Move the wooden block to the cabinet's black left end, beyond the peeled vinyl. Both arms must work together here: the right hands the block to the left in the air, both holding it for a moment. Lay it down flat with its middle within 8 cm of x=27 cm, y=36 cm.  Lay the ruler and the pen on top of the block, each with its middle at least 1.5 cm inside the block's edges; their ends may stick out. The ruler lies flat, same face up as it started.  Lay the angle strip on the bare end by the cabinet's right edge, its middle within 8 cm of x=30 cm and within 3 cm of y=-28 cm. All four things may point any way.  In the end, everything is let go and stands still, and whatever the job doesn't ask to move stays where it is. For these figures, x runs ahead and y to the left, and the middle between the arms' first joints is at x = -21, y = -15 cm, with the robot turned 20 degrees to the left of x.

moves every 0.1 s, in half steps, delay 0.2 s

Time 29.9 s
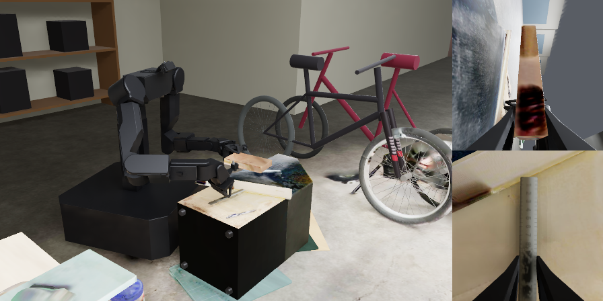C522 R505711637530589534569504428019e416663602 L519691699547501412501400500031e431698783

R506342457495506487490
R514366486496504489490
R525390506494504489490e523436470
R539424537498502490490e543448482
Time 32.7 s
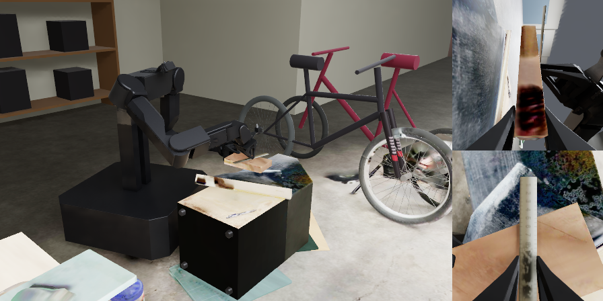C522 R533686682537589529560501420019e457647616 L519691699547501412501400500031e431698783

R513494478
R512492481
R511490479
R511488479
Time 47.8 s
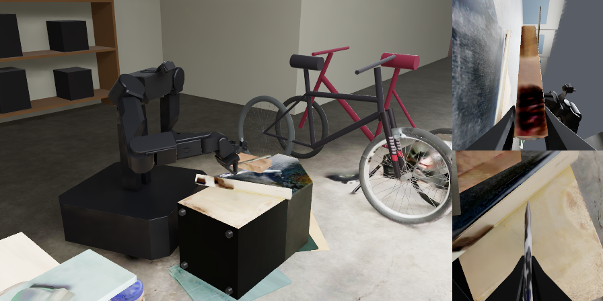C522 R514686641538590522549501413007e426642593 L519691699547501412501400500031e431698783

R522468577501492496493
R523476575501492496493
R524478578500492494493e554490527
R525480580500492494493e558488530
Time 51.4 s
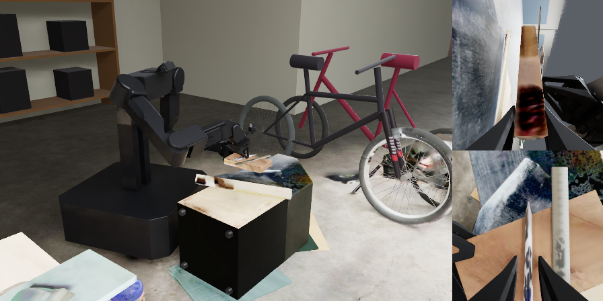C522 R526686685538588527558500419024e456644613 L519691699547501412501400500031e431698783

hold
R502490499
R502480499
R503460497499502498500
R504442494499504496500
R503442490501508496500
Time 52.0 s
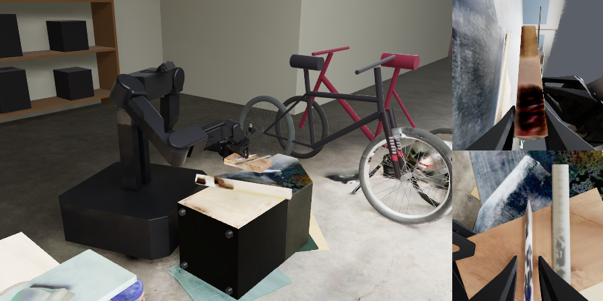C522 R526686685537589527558501418024e456644613 L519691699547501412501400500031e431698783

R500454483502512495500
R495478470501516497516
R494488460499520496516e485480476
R494496460499522496510e485482478 L505500507
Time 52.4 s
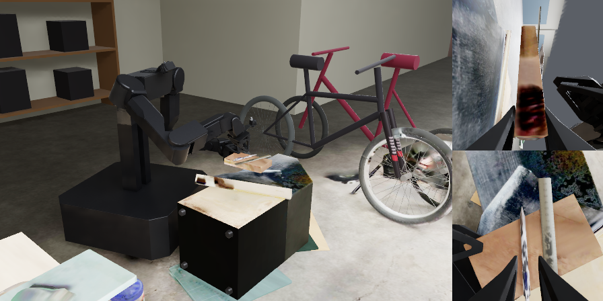C522 R526678683540588525552501414027e457641612 L519691699547501412501400500031e431698783

R488496462497518499500 L509500512500498500490
R490496467499518498500 L516502526500496500490
R491498465497518499500 L526502542500492500490
R490500461497520499500 L539504560502490499490
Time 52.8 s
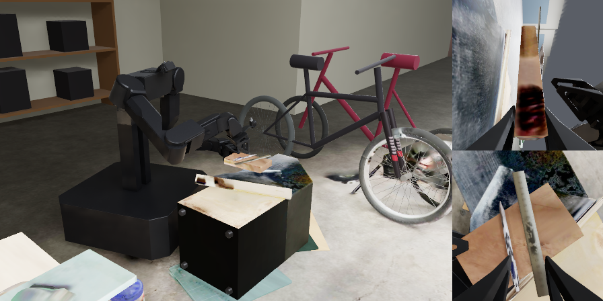C522 R526676676544588518538501407039e454639609 L519691700547500412501400500031e431698783

R490504461499520498500 L544506569502488499490
R489504476499512498500e491488486 L533510550503492501490
R490506478499510498500e493484488 L533510550501492502490
R489504476496512501500 L537508555499492503490
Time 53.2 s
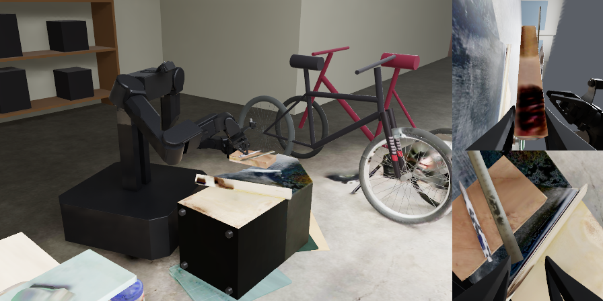C522 R525676669547587512525500403039e452639607 L525691710552500415500400500031e431697787

R495494474497514499500 L544508563503488501490
R496498478497512497500 L549512571503486501490
R498502477497514497500 L544514569501488502490
R495508481497512499500 L542516563501490502490
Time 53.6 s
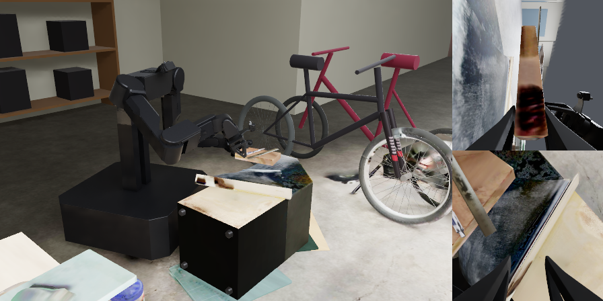C522 R524677666547588508516501401039e451638606 L531691719557500418500400500031e433696790

R495516487497512499500 L543520565503490501490
R494526489499516498500e503504503 L546520568503488501490
R491530499500512500500e505504507 L542520563501488502490e511498507
R489532506499510504500 L541524566501488502490e510498505
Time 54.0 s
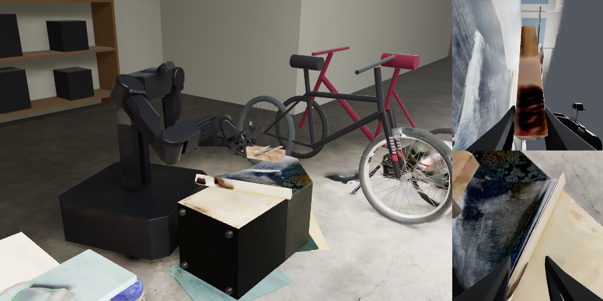C522 R524677662550587502505500400039e451638606 L538693730562500421500400500031e434695794

R495526504500514500500 L544528567501486502490
R496528512500510500500 L538528558501488504490
R495536515501510502500 L540532564501488504490
R499534509500514500500 L541534566501488502490
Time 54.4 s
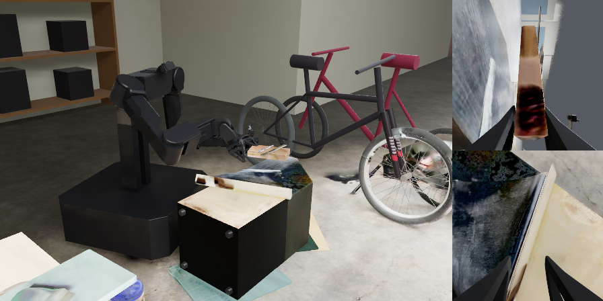C522 R523682662550587497494500400039e452640607 L545697742568500427500400500031e437695795

R498532507498512501500 L539532560499488503490
R497536510498512501500 L538536563499488504490
R498536507500516500500 L534538560501490502490
R498532507501510502500 L528532549501492502490
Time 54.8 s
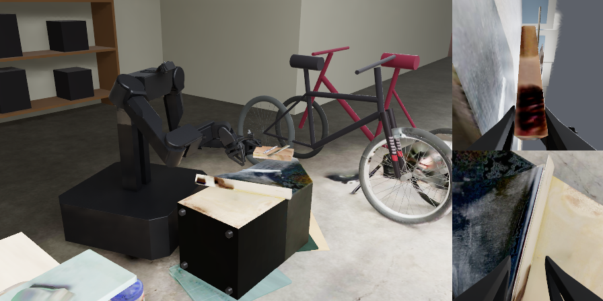C522 R523686662550586492484500401039e454643610 L551702751572500431500400500031e440694796

R498532507499510503500 L525532544501492504490
R501528502498514501500 L520528537501492502490
R499532509498512501500 L521528535499492503490
R497524510 L517518528
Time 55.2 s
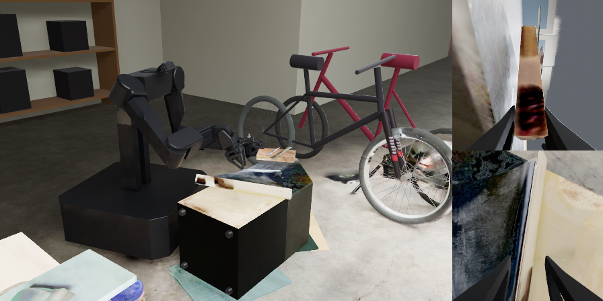C522 R523691661549587488474500403039e455646613 L554707757575500434500400500031e442694797

R496522506500506500500 L513516525
R499522503499508498500 L510516522
R498526507500508500500 L513518525
R499520509501506502500 L511516524
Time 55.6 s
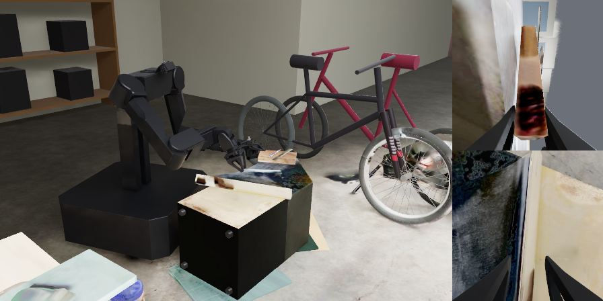C522 R523694661548586485469500405039e456649616 L556710759576500434500400500031e444693796

R500512506500506500500 L509514520
R501512504e495526517 L509514518
R500512506500504500500e493528515 L508512516
R496516508 L507510514
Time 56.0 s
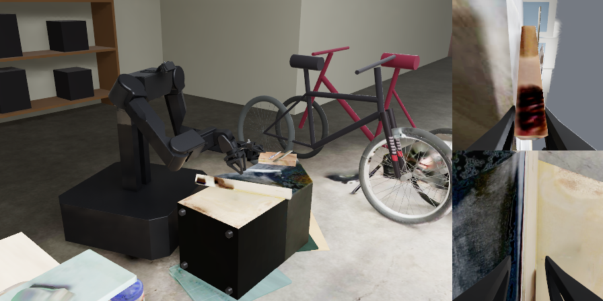C522 R523695661548586483466500406039e456651617 L556713760576500435500400500031e445693796

R500506506 L505512515
R501502504 L505510513
R501504504 L505510513
R501504504 L505510513
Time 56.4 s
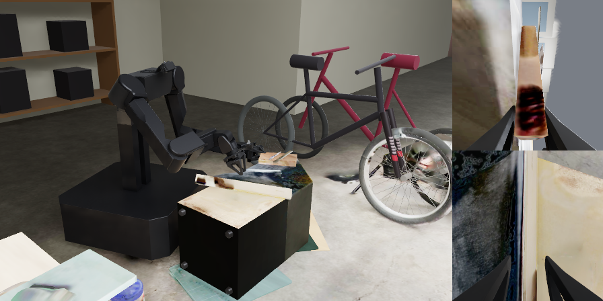C522 R523697662547587483465500406039e455653618 L557713760576499435499400500031e446693796

R499504504 L503510514
R499502504 L503510514
L503510514
L503510514
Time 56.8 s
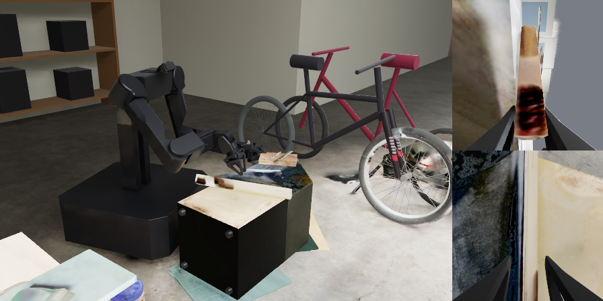C522 R523697662547587483465500407039e455654619 L557713760576499435499400500031e446693796

L502506512
L501506508
L500506506
L499506504
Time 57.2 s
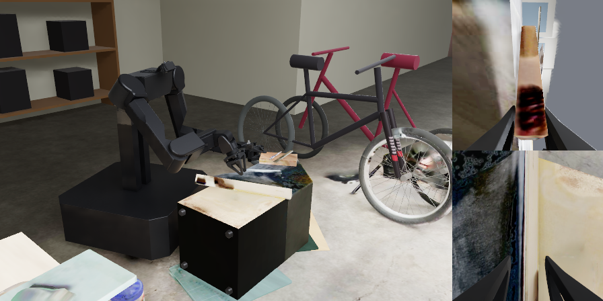C522 R523697663547586483464500407039e455654619 L557713762576499435499400500031e446693796

L499506503
L499506503
L499506503
L499506503
L499506503
L499506503
L498506501
L498504501
L498504501
L496504501
L498504501
hold
L498502501501498502530
L498502501501498502530
L497498499500500500527
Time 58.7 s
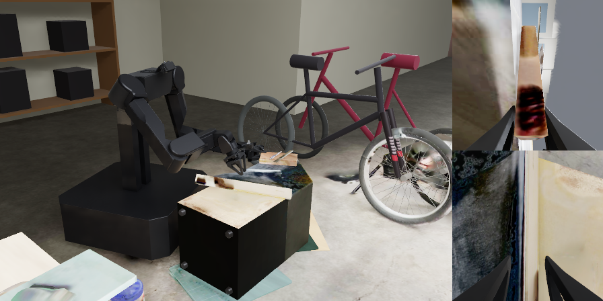C522 R523697663547586483464500407039e455654619 L558713762576499435499400500032e447693796

L493498488501504497508
L493500488
L495502491
L497500492
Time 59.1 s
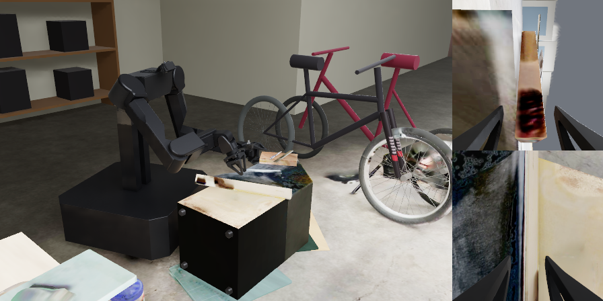C522 R523697663547586483464500407039e455654619 L558713763578499437500400500059e446693797

R500508500 L489500500
R500514500 L481500507
R500530500 L464500524
R502534499 L458494532
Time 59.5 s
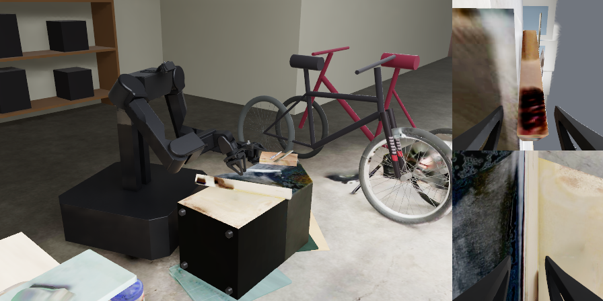C522 R522699663547586482464500407039e454655619 L556714764577501436500400500060e444693797

R498530501 L470490534
R497524499501504502500 L479484531
R502520499e488526513 L484480527
R501520502e486528514 L484484525
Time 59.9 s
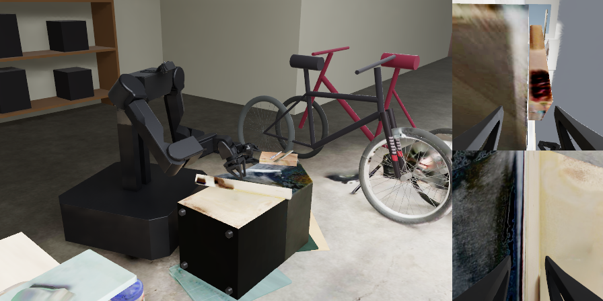C522 R523704662547586482464500407039e452659621 L549716768577502436502400500060e438693800

R498522501 L485490524
R501514497 L490488519
R503506497 L493484517
R500506500 L493484517
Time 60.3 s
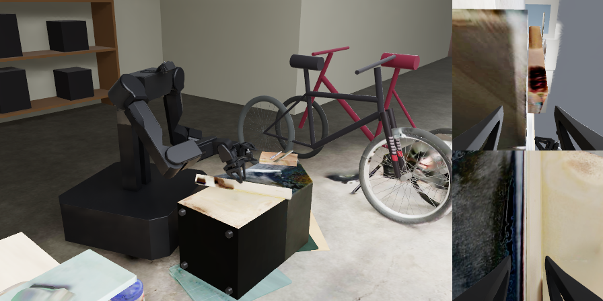C522 R523707663547587482463500407039e451663623 L546716771577502436502400500060e435692802

R500510500 L493486517
R500510500 L493486517
R500508500 L495486515
R501504502 L498486511
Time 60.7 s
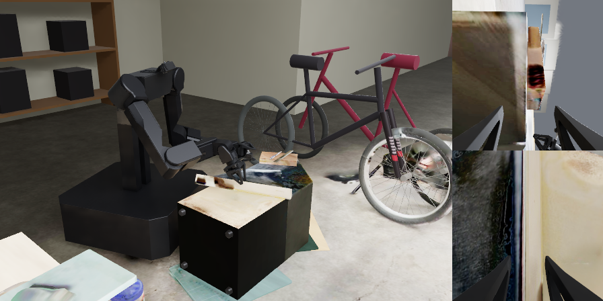C522 R523709663547586481463500407039e450664623 L543716773577501436502400500060e433692803

L503486509
L505486507
L505486507
L505486507
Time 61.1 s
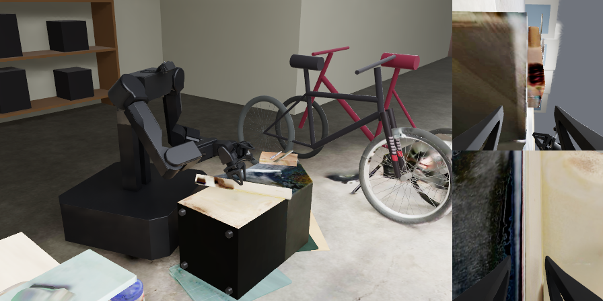C522 R523709663547586481463500407039e450664624 L543716773577502436502400499060e432692803

L505486507
L505490507
L503494503
hold
hold
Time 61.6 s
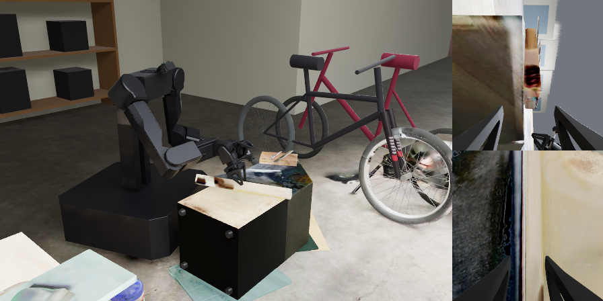C522 R523709663547586481463500407039e450664624 L543714774577500436500400500060e432692803

hold
R500500500500502500461
R499500498500502500461
R500500500500500500475
R500500500500500500492
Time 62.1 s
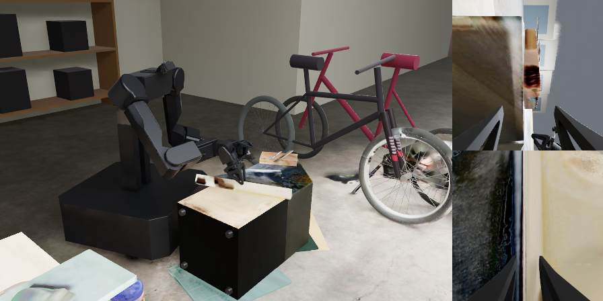C522 R523709663547586481463500407017e450664624 L543714774577500436500400500060e432692803

R500500500500500500492
R500500500500500500492
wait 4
R499496498
R497490497
R490478484
R484468468499502498492
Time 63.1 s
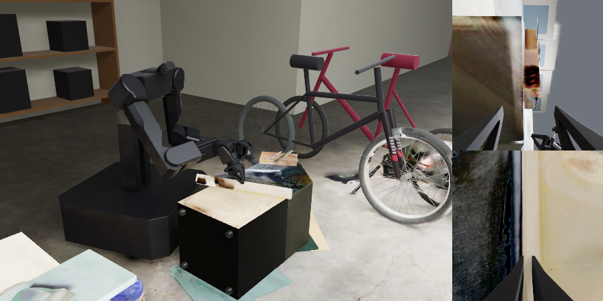C522 R523709663547586481462500407009e449664623 L543714774577500436500400500060e432692803

R476460445497506497492
R472454427496508495492
R485456440495506493492
R481464441495506493492
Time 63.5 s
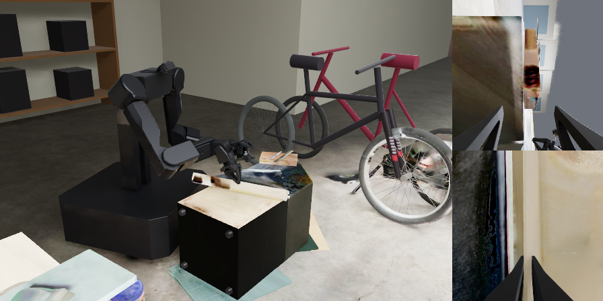C522 R518708658543588481459501409009e447663619 L543714774577500436500400500060e432692803

R478468438495506493492e456494461
R468470424495510493492e443494455
R458488419499512496492
R455496429499510498492
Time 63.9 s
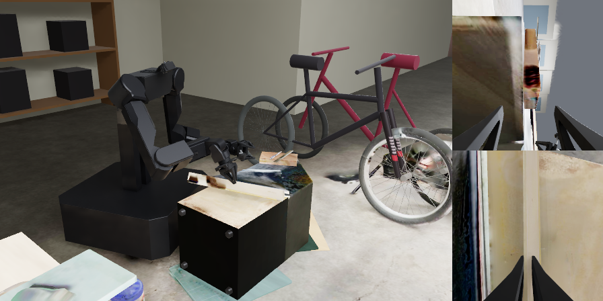C522 R513703647544587478455500411009e441660612 L543714774577500436500400500060e432692803

R458492430499510498492
R457492428499510498492
R456492426499510498492
R454494425499510498492
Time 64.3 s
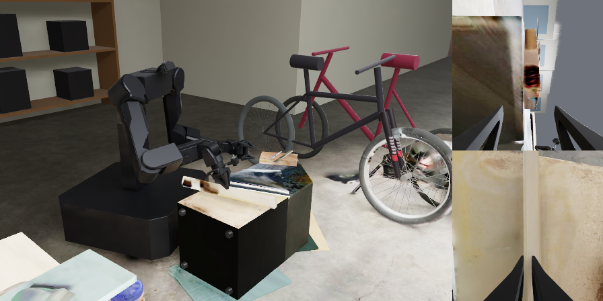C522 R504703633542587474448500414009e428660604 L543714774577500436500400500060e432692803

R458496432497510499492
R464496441497508499492
R472496451499506498492e449502489
R481494464e461504493
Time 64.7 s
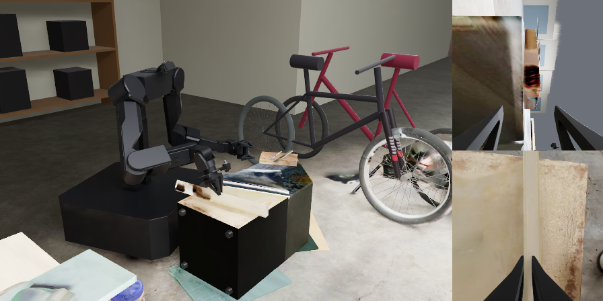C522 R496705621540587472443500418009e417660600 L543714774577500436500400500060e432692803

R485500469497506497492
R490500472497504497492
R487504469
R488504472
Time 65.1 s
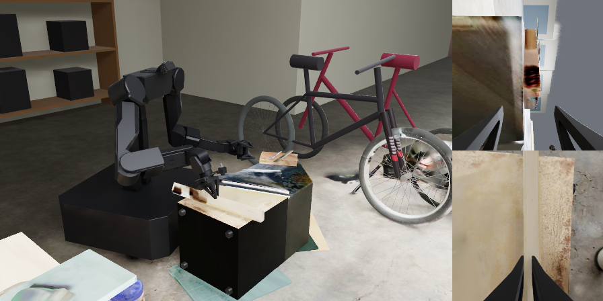C522 R494706618540587472442501419009e412661599 L543714774577500436500400500060e432692803

R492504477
R496506482
R494510483
R497508486
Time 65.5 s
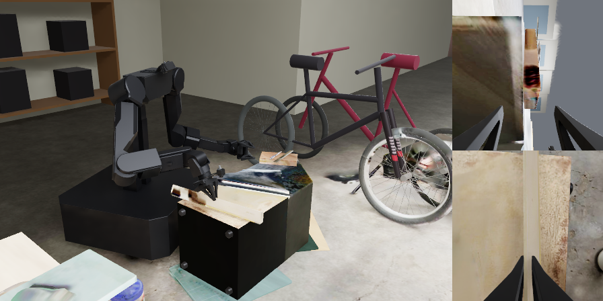C522 R492708616541587472442501419009e409662599 L543714774577500436500400500060e432692803

R498506490
R500506489
R499504492
R498502494
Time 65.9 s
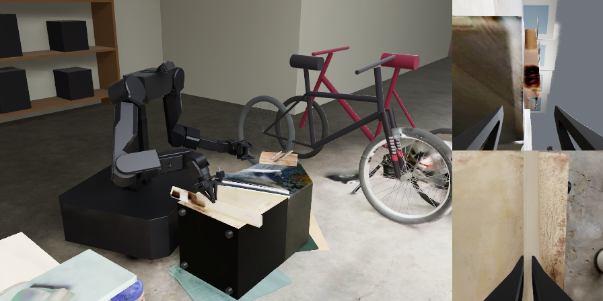C522 R492709615541586471441501419008e408662600 L543714774577500436500400500060e432692803

R497502497
R499502496
R499502496
R499502496
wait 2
R499500498498500501532
R499500498500500500532
R499498498499500498526
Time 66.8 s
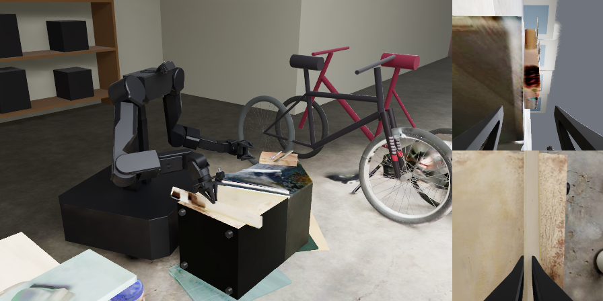C522 R492710614541586471441500419011e408662600 L543714774577500436500400500060e432692803

R498500501500500500507
hold
R502496499
R502494499
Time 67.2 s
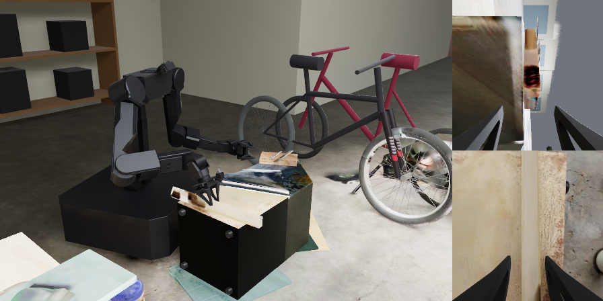C522 R492710614540587470441500419039e408662600 L543714774577500436500400500060e432692803

R503486501
R503476501
R502450499
R500424500496498495500
R491406505493498492500
R480406516495498493500
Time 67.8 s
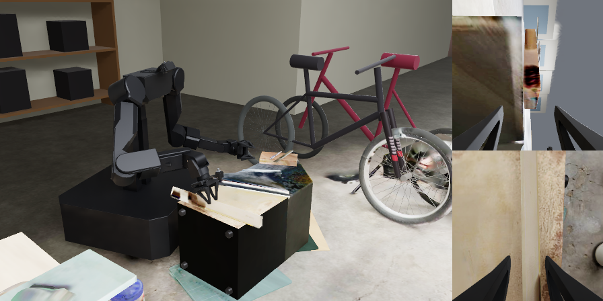C522 R490705615538588471439500420039e409659598 L543714774577500436500400500060e432692803

R483426523498494494500
R488442515496494495500
R496468506
R502480499
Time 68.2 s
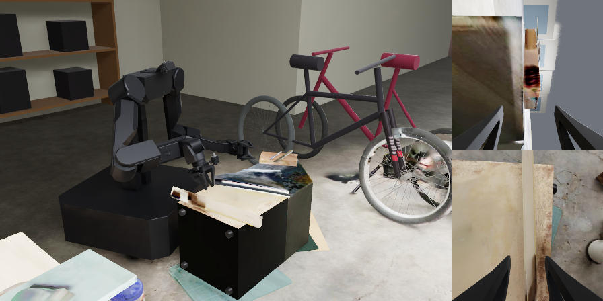C522 R486693619539588471440501420039e411653594 L543714774577500436500400500060e432692803

R504488494
R504488494
R504488494
R504488494
R502490495
R501494496
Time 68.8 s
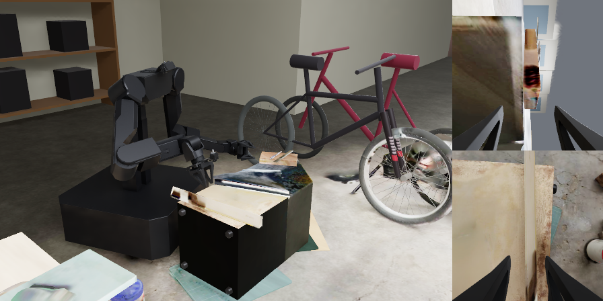C522 R486691619539587471440500420039e412651593 L543714774577500436500400500060e432692803

hold
hold
hold
hold
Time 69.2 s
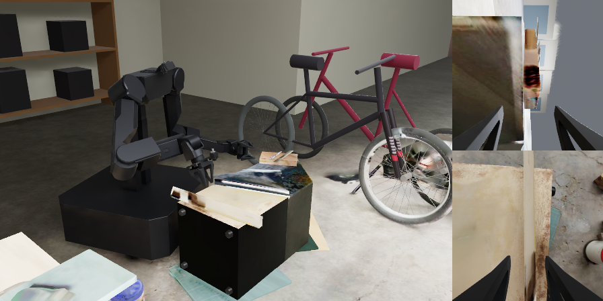C522 R486691619540587470440500420039e411650593 L543714774577500436500400500060e432692803

hold
hold
hold
hold
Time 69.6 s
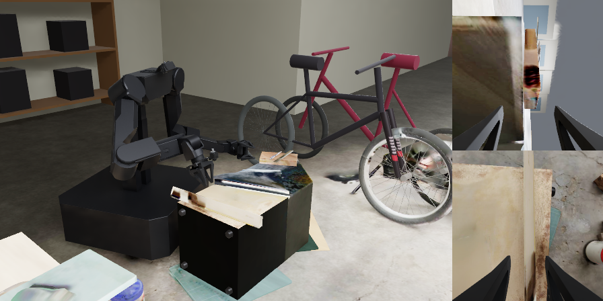C522 R486690618540587470440500420039e411650593 L543714774577500436500400500060e432692803

hold
hold
hold
hold
